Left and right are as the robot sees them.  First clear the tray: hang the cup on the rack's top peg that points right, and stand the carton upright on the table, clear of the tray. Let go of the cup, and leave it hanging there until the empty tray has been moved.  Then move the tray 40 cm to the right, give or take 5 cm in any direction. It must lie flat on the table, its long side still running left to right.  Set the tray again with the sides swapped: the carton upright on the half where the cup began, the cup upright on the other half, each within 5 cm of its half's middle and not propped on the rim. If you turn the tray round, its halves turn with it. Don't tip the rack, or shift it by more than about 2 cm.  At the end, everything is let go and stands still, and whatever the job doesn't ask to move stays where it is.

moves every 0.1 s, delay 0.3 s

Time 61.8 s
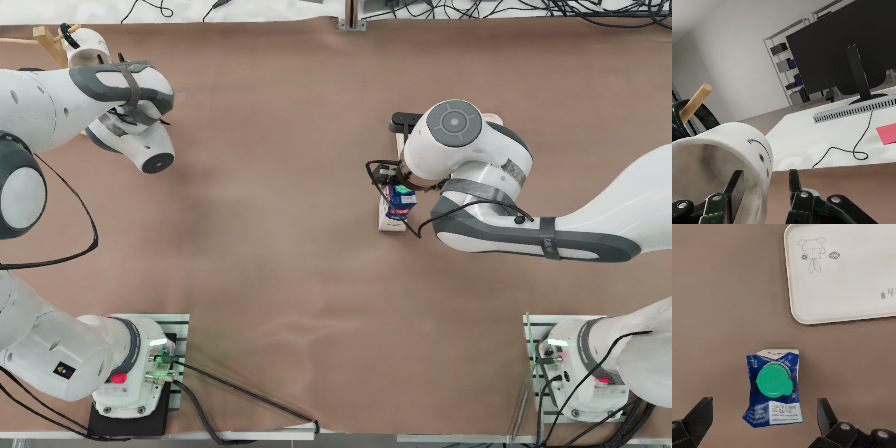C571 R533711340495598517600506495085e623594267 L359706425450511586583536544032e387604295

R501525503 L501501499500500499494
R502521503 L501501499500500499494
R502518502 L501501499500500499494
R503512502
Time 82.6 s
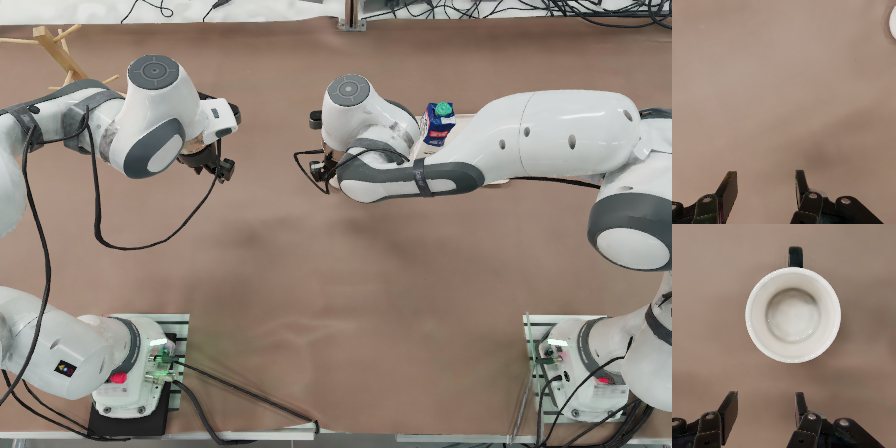C571 R498736354494600498599506515049e594618299 L426713349493600502594507466050e376594254

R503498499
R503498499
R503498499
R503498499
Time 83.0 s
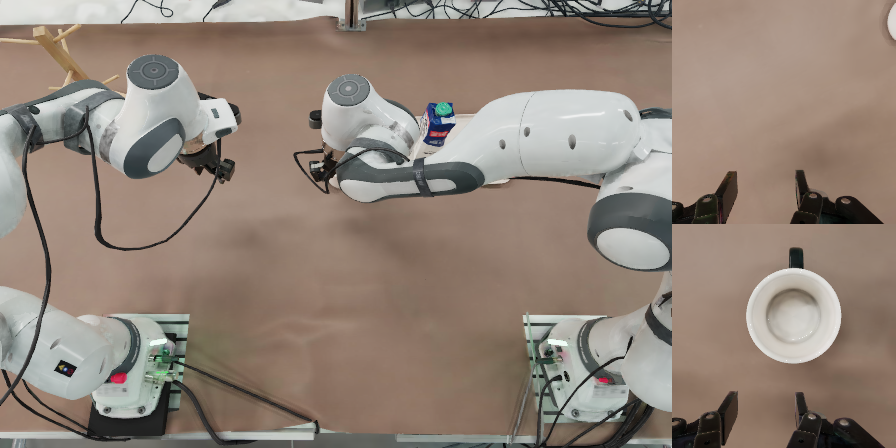C571 R497735354494600498599506515049e594618299 L427713348494600502594507466050e376594254

R503498499
R506498504
R509499509
R513500514
R515500518500500500500
R515500519
R515500520500499500500
R514501519
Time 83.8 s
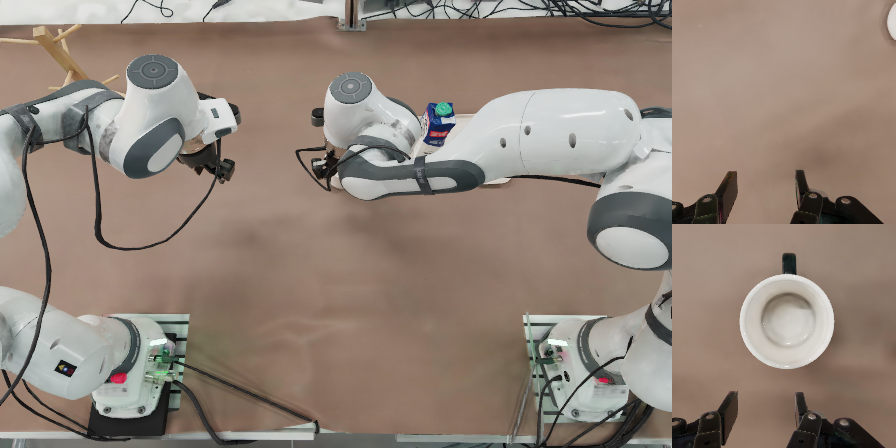C571 R499736357494600499599506514049e594618300 L427713348494600502594506466050e376594254

R513501519500499501500
R513502519
R512502520
R512503520499499501500
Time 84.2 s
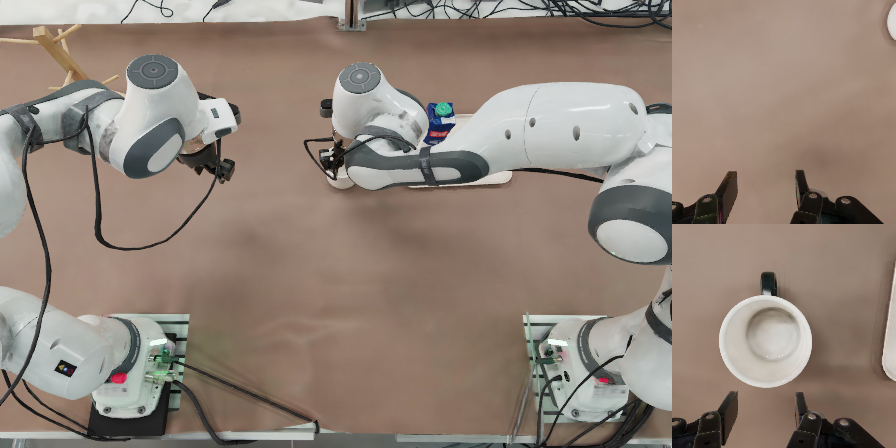C571 R504736362495600500599505512049e596618301 L427713348494600502594506466050e376594254

R511503520
R510505520
R509506520
R506513516
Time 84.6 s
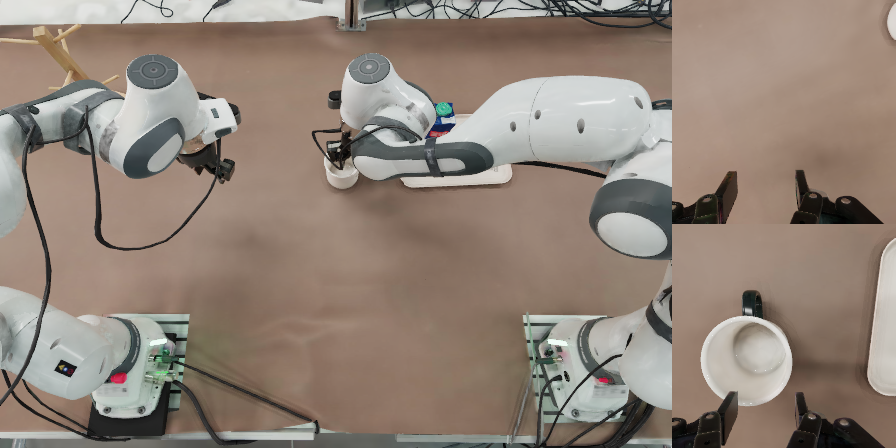C571 R508736368495600500599505511049e597618303 L427713348494600502594506466050e376594254

R504519513498499501500
R500523508
R497525505
R496523503
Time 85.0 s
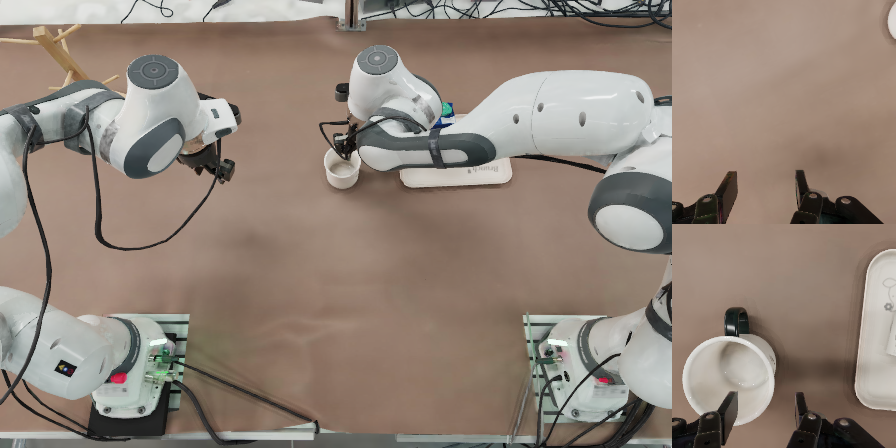C571 R511738373495600501599505510049e598620305 L427713348494600501594506466050e376594254

R496520503
R496516504
R496513504
R497512504
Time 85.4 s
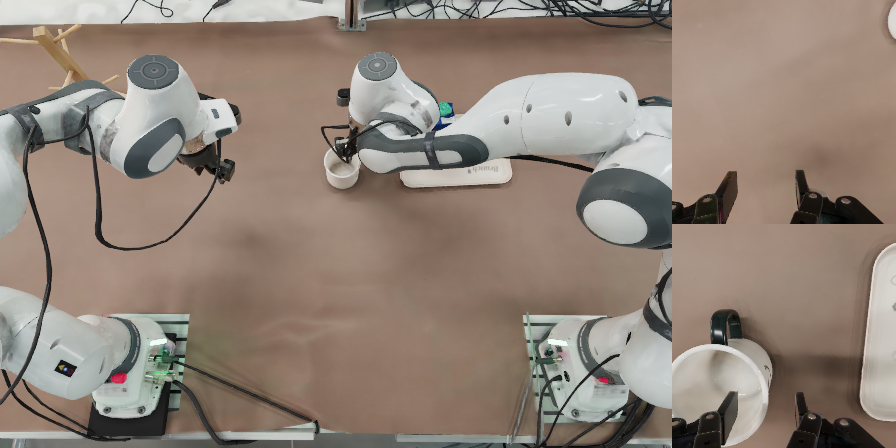C571 R512744374495600500599505509049e597622307 L427713348494600502594506466050e376594255

R497512504
R497509503
R497506503
R497504504
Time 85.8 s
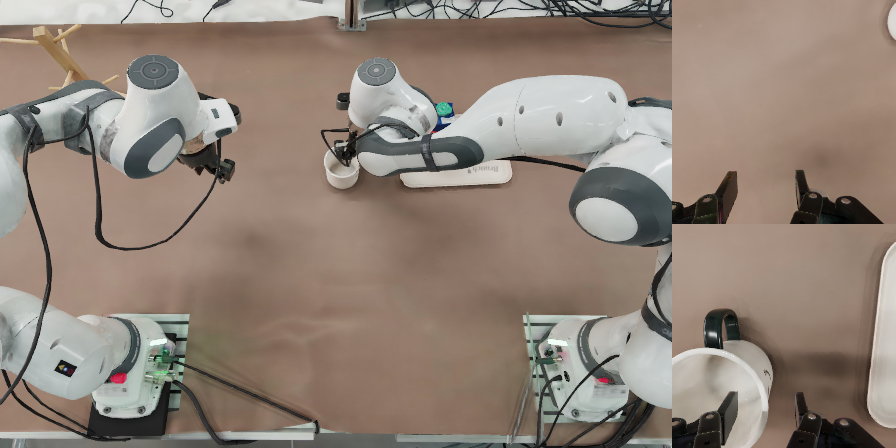C571 R511748374495600499599505509049e596624308 L427713348494600502594506466050e376594255

R498502504
R498502504
R498502503
R498503503500497501460
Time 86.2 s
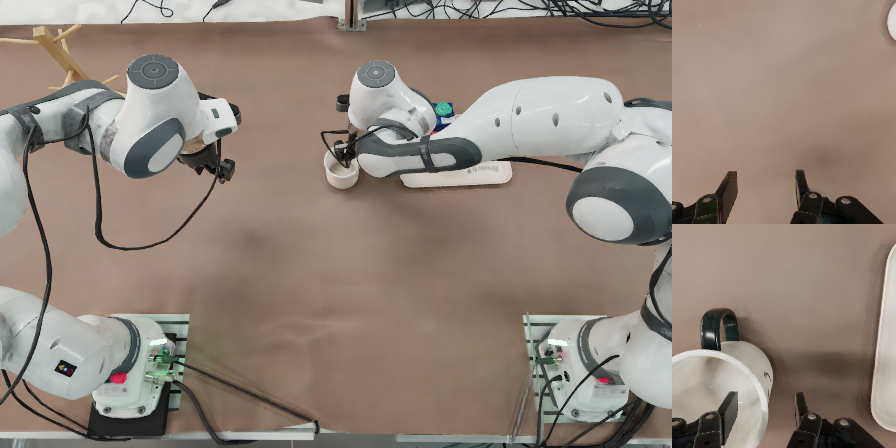C571 R511749374495600499599506509049e595625309 L427713349494600502594506466050e376594255

R499503503500497501460
R499503503500497500460
R499503503500498500467
R499503503500498500482
R499503502500498500491
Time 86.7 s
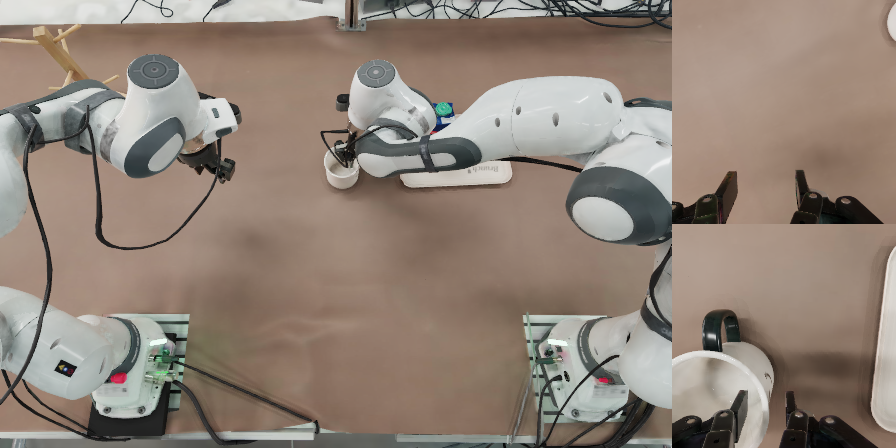C571 R511749374494600499599506509033e595625309 L427713349494600502594506466050e376594255

R499503502500498500494
R499502502500498500494
R499502502500498500494
R499503502
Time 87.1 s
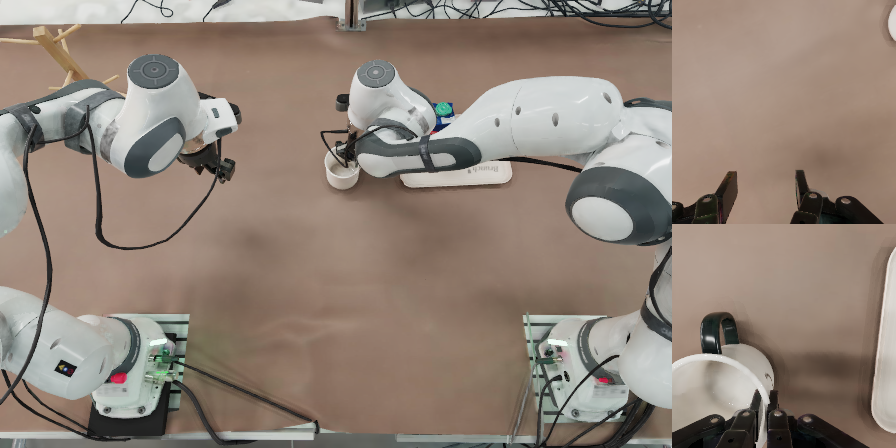C571 R511749374494600499599506509006e595625309 L427713349494600502594506466050e376594255

R499502502
R499502502
R499502502
R499496502
R499489502
R500477502
R500465502
R515455493
R530449483
R544458474
R554469467
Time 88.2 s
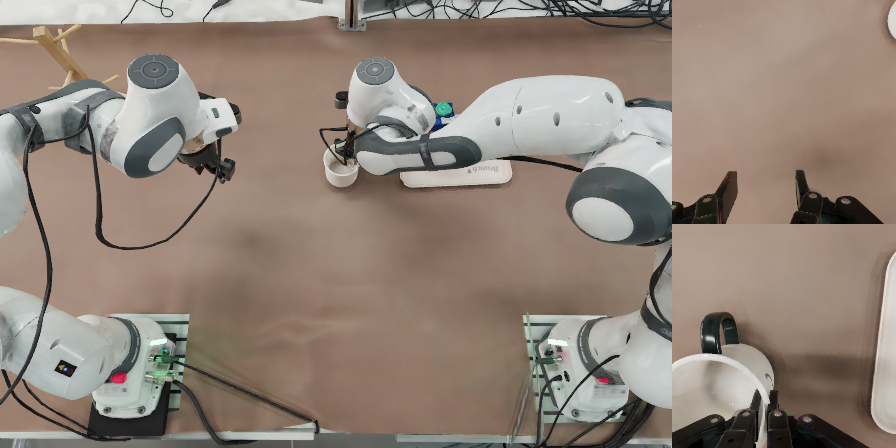C571 R510747375494600500599506510006e596624308 L427713349494600502594506466050e376594255

R557480463497499501494
R555486462497499502494
R552489463498499503494
R550489463499499503494
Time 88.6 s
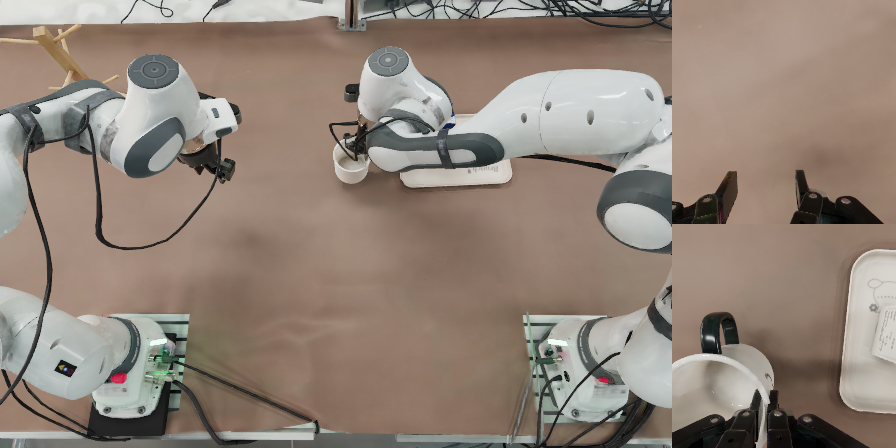C571 R518738373496600501599504511006e601616303 L427713349494600502594506466050e376594255

R549488463499500503494
R550486464499500503494
R551486466499500503494
R552486470500500503494
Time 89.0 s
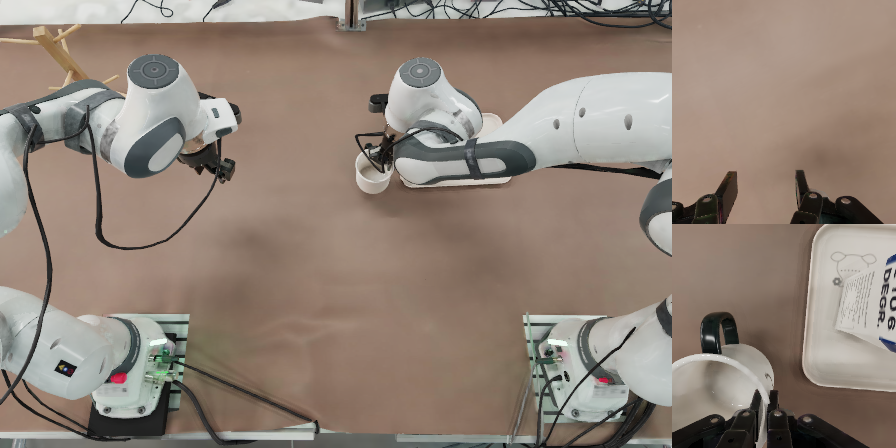C571 R532738365497600500599503511006e608608297 L427713349494600502594506466050e376594255

R552486472500500503494
R553487476500500503494
R554487479500500503494
R554487483500500503494
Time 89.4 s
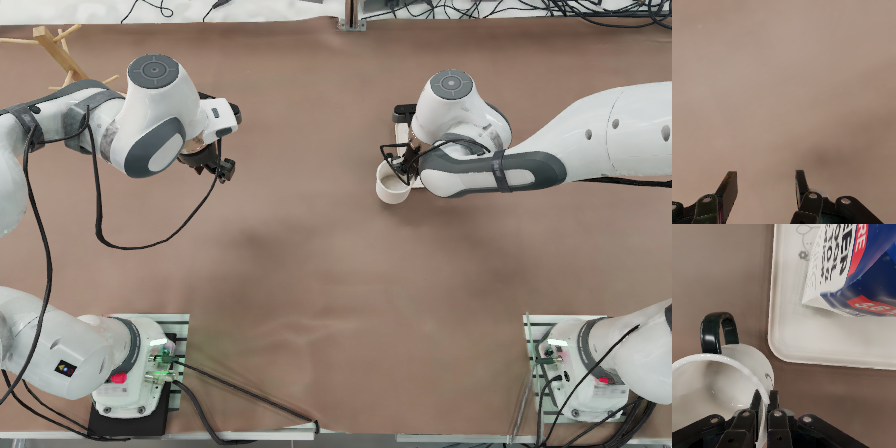C571 R545738359497600499599503511006e614603290 L427713349494600502594506466050e376594255

R555487486501500503494
R555487489501500503494
R554488490501500503494
R553488492501500503494
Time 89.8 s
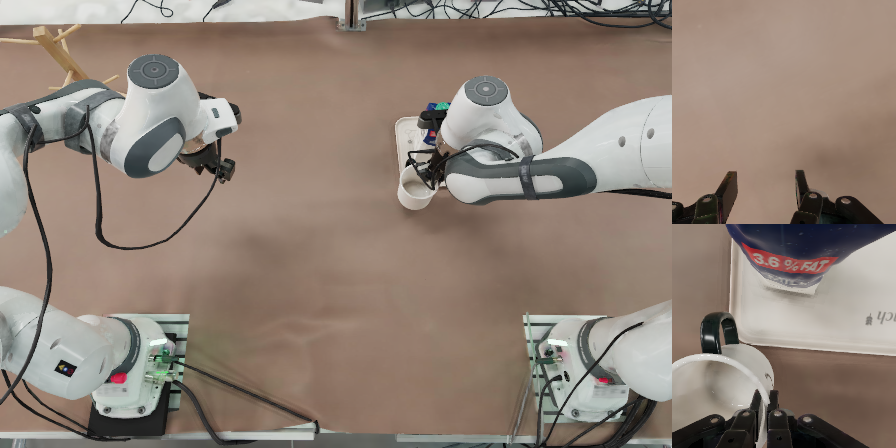C571 R559738355497600498599503511006e620598284 L427713349494600502594506466050e376594255

R552489493501500503494
R551489497502501503494
R550489501502501503494
R546489508502501504494
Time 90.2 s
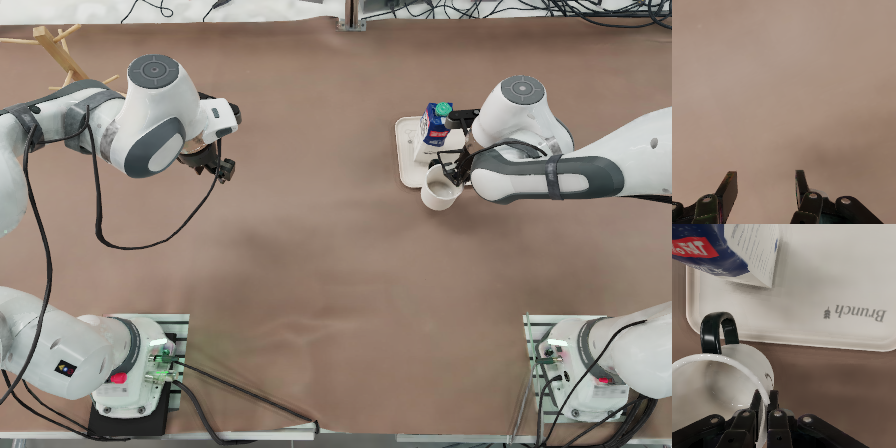C571 R574737355497600498599503512006e625596280 L427713349494600502594506466050e376594255

R543489514501500504494
R536489522501500504494
R530490527501500503494
R521490534501500503494
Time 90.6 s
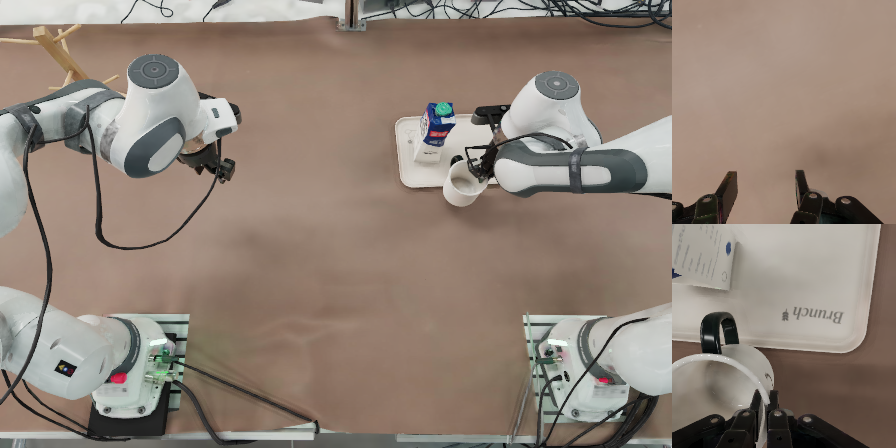C571 R588737358497600498599503511006e628595278 L427713349494600502594506466050e376594255

R515492540
R512496544
R511499546
R511501547497500502494
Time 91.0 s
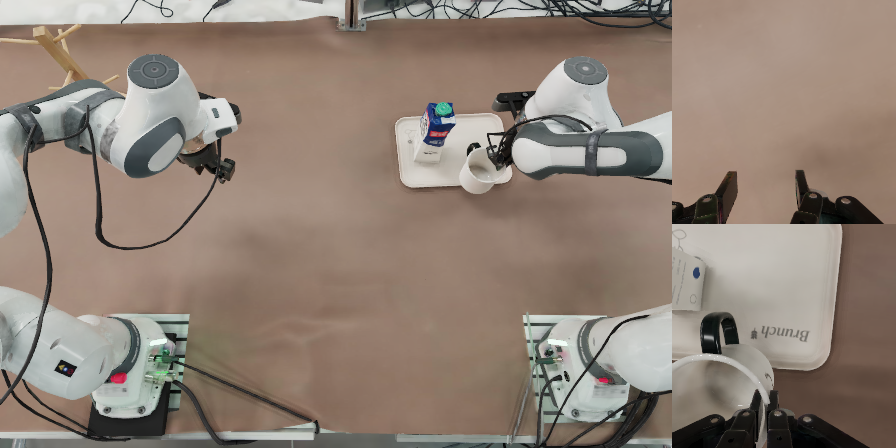C571 R598735366496600501599504511006e630595279 L427713349494600502594506466050e376594255

R511502547497500502494
R509505543497500502494
R508508539498500502494
R505513530498500502494
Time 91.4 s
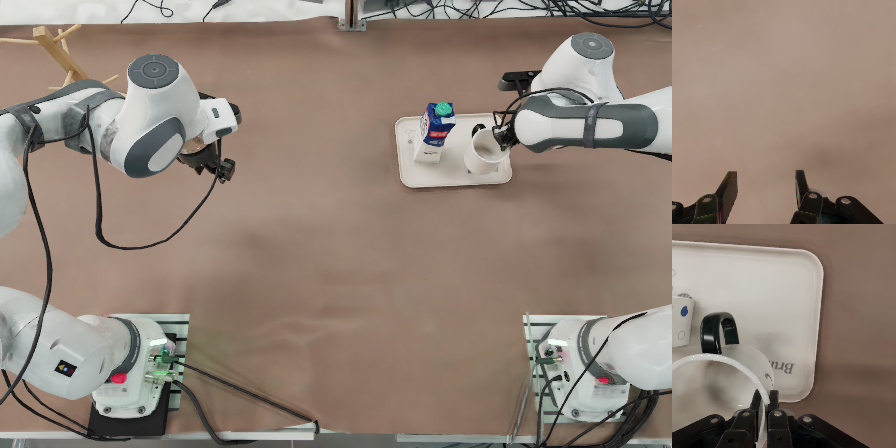C571 R602735380496600501599504511006e629598287 L427713349494600502594506466050e376594255

R503516522498500503494
R501517514498499503494
R500516510498499503494
R499510508499500503494
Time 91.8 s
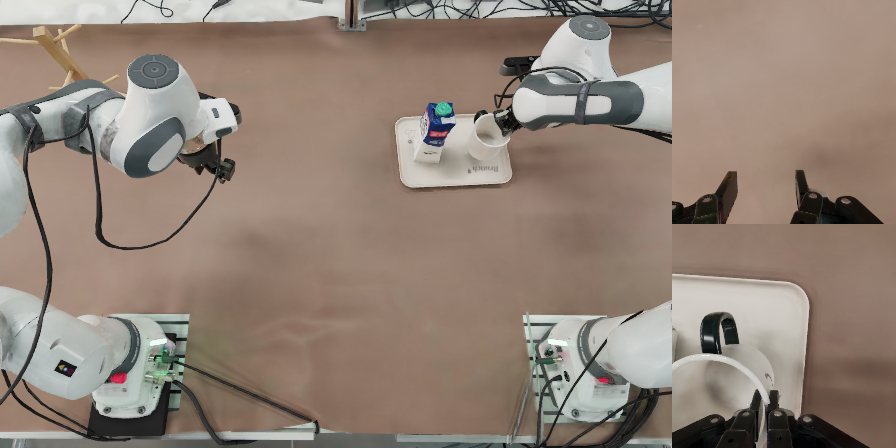C571 R606738391496600501599503511006e628602296 L427713349494600502594506466050e376594255

R498508507500500504494
R498507506500500504494
R498505504500500504494
R498505504500500503494
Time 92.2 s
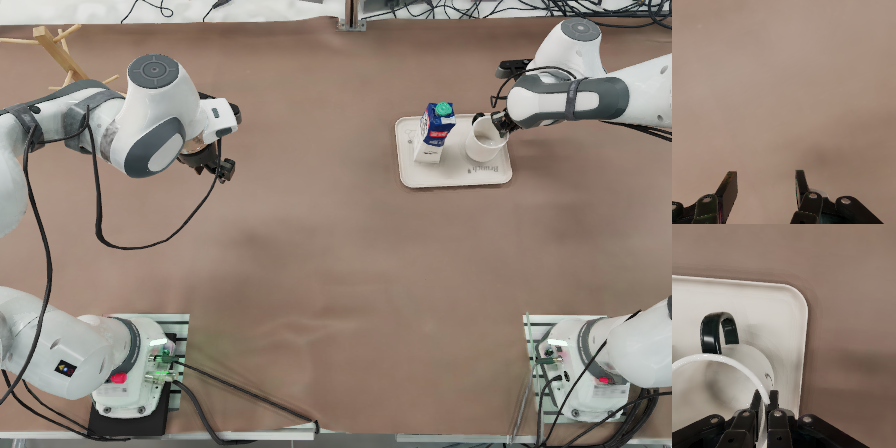C571 R606744393497600499599503512006e627605301 L427713349494600502594506466050e376594255

R498505504501501504494
R497503504501501504494
R498504503501500504494
R498505502500500503494
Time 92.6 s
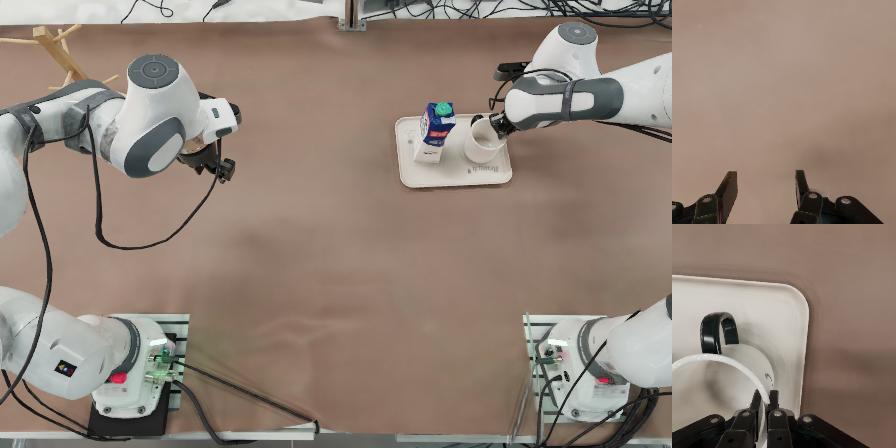C571 R606746393497600498599503512006e627606303 L427713349494600502594506466050e376594255

R498503502500500503494
R498503502500500503494
R498503502500500503494
R498503502500500503494
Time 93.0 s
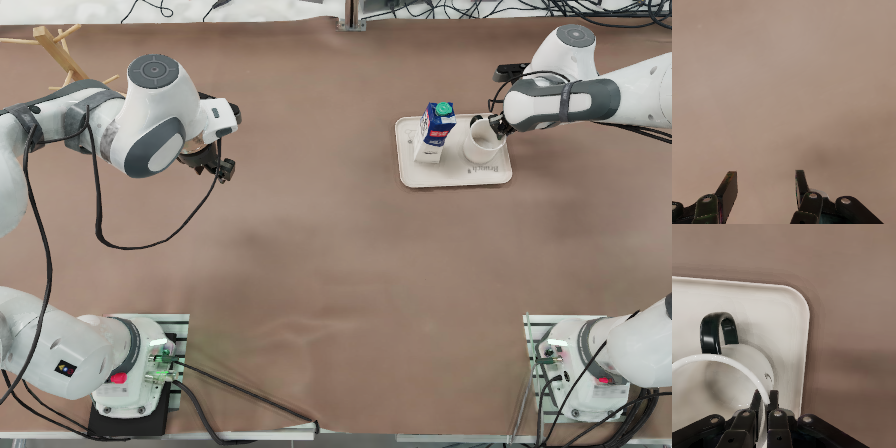C571 R606748393497600499599503512006e627607304 L427713349494600502594506466050e376594255

R498503502500500503494
R498503502500500503494
R498503502500501503494
R498503501
R497502501
R497502501
R497502501
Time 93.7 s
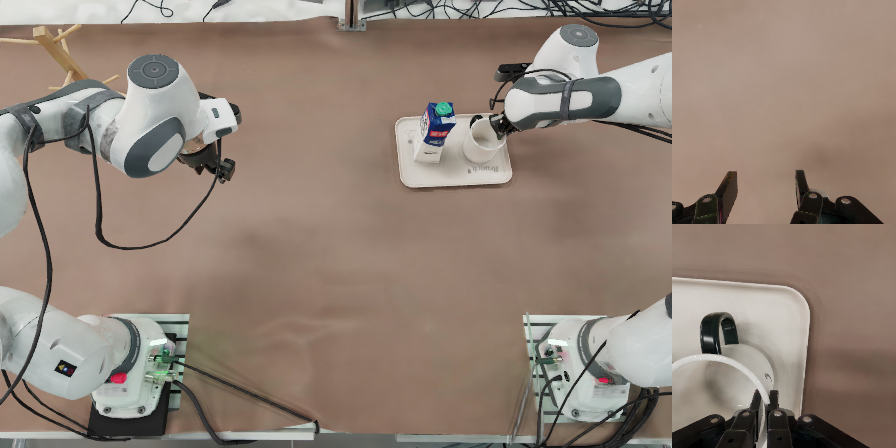C571 R606748394495600499599505512006e627607304 L427713349494600502594506466050e376594255

R497502501500500501540
R497502501500500501540
R497502501500500501540
R499502500500500500532
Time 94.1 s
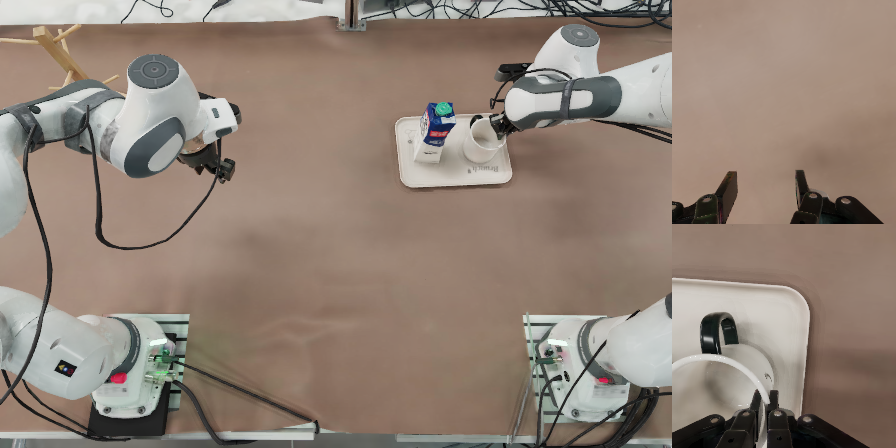C571 R606748394495600499599505511006e627607304 L427713349494600502594506466050e376594255

R500500499500500500520
R500499498499500500507
R500498498
R500498497
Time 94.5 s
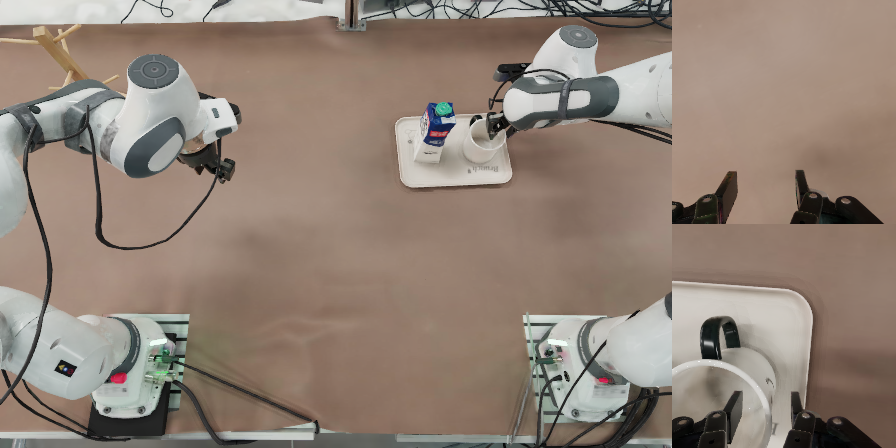C571 R606749394494600500599506511045e627608305 L427713349494600502594506466050e376594255

R501499497
R501499496
R501499496
R501499497
R501498497
R501493497
R501487497
R501479496
R501471494
R502464491498500500536
R503459489498500500536
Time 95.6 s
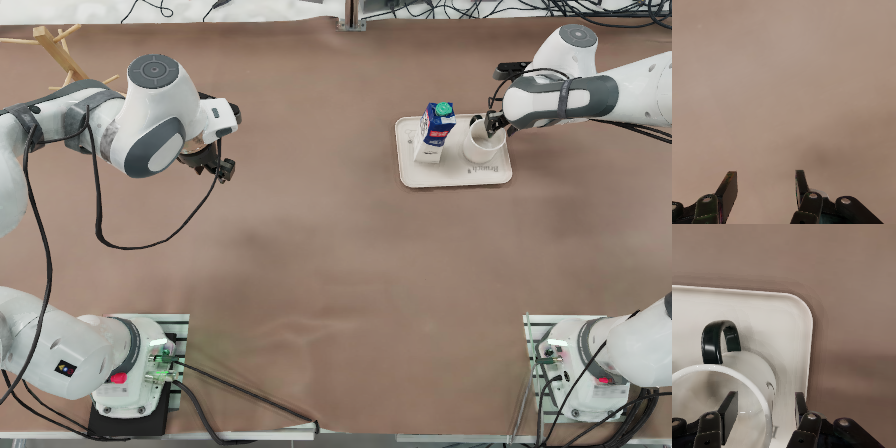C571 R605748396494600501599506511049e627608305 L427713349494600502594506466050e376594255

R504453487498500500535
R504449486498500499523
R505448486498500499510
R505449486
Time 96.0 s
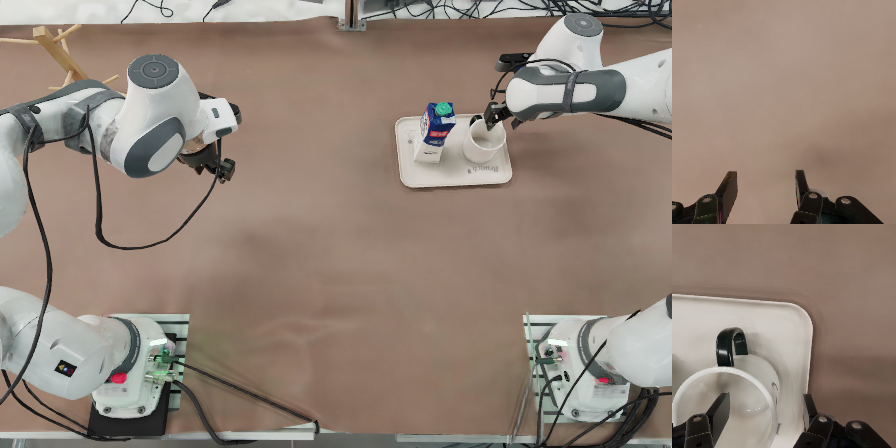C571 R605742397493600501599507512069e627606302 L427713349494600502594506466050e376594255

R506454486
R507460486498501498500
R508472487497501498500
R508482487497501498500
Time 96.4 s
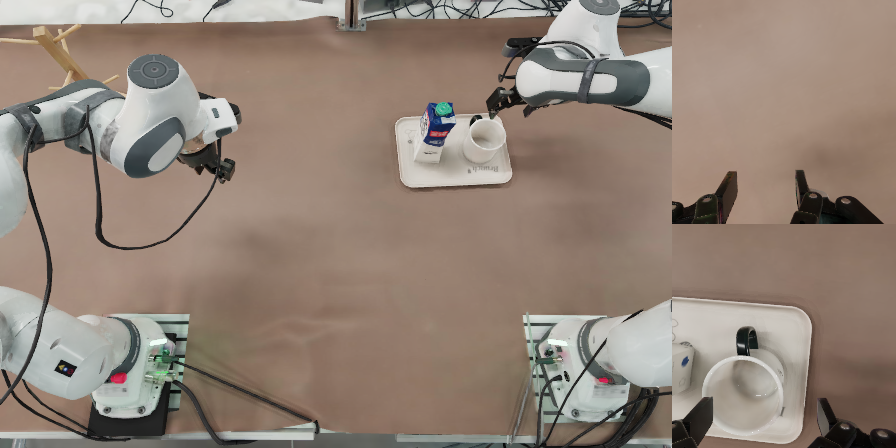C571 R604731397492600501599507512085e629602297 L427713349494600502594506466050e376594255

R509489487497501498500
R509491488498501498500
R508492488498501498500
R508492488498501498500
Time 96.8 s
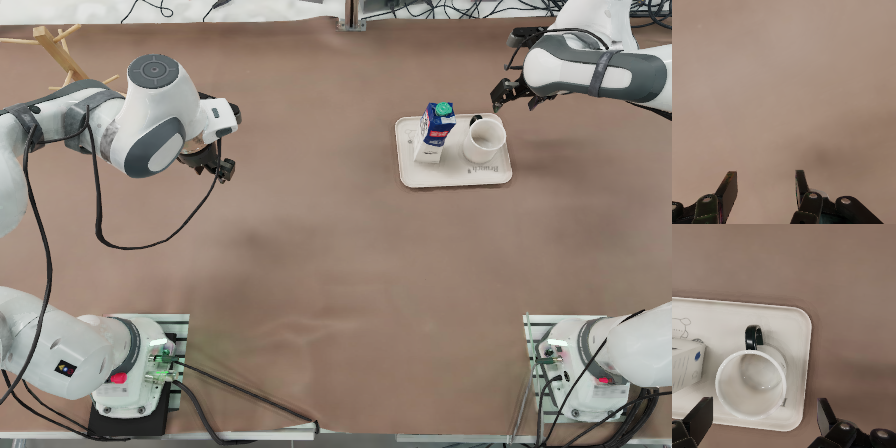C571 R604723397492600501599508512085e630600293 L427713349494600502594506466050e376594255

R508491488498501498500
R508491488498501498500
R508491488498501498500
R508492488498501498500
R508491488498501498500
R507492489498501498500
R506492489
R506493490
R506493490
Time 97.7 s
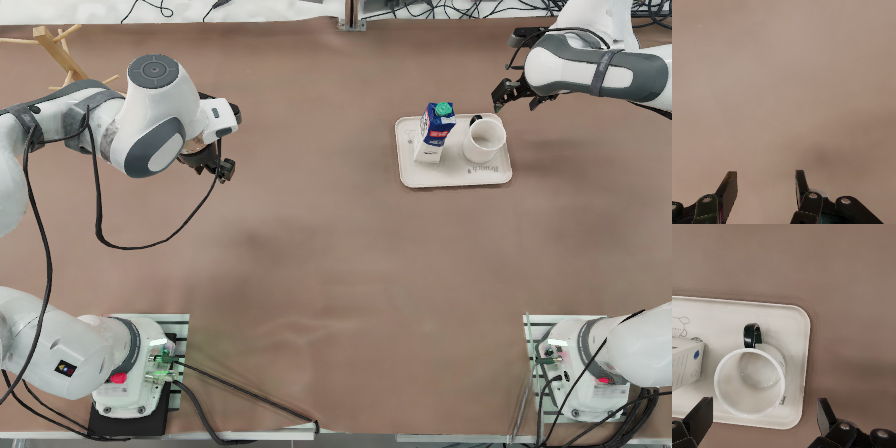C571 R604723397492600500599508512085e630600293 L427713349494600502594506466050e376594255

R506493490
R506492490
R506492490
R506492490
R506493490
R506493490
R506493492
R505495492
R505496493
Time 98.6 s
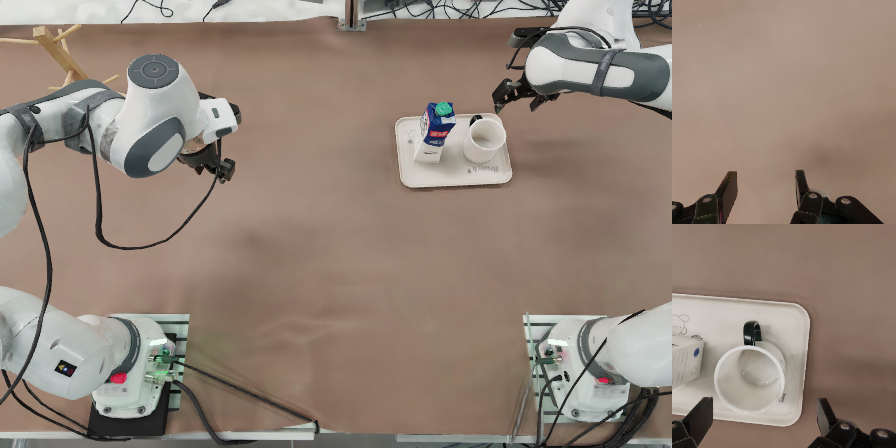C571 R604722396492600500599508512085e630600292 L427713349494600502594506466050e376594255

R505497493
R505497493
R505497493
R505497493
R504497493
R503497494
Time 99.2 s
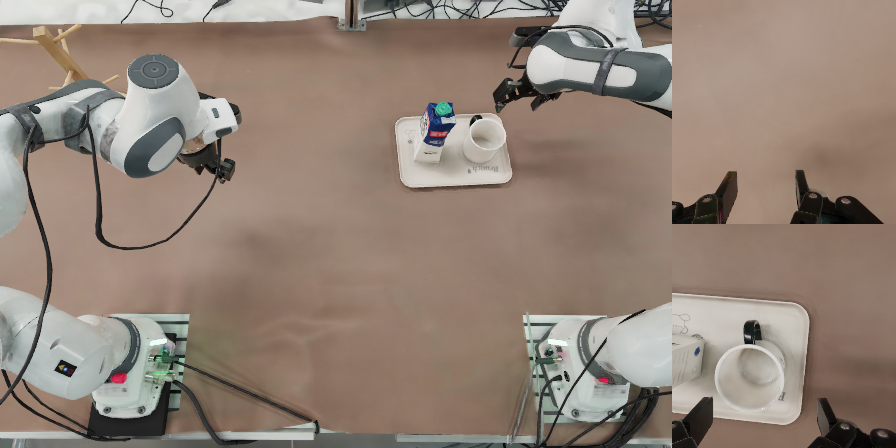C571 R605722396492600499599508512085e630600292 L427713349494600502594506466050e376594255

R502499495
R502500496
R501501497
R501501497
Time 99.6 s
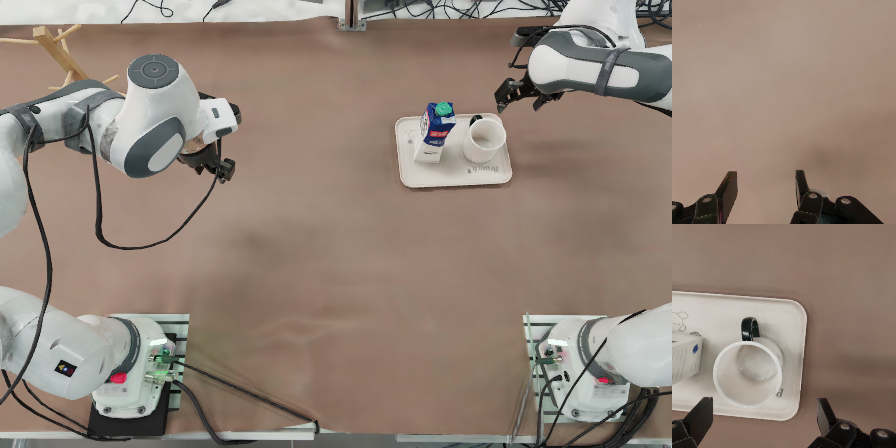C571 R605721395493600499599507511085e630599291 L427713349494600502594506466050e376594255

R501501497
R501501497
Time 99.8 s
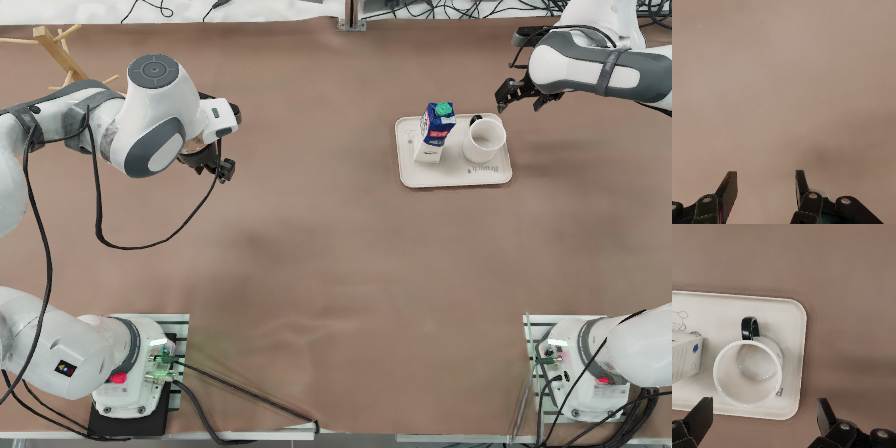C571 R605721395493600499599507511085e630599291 L427713349494600502594506466050e376594255

done
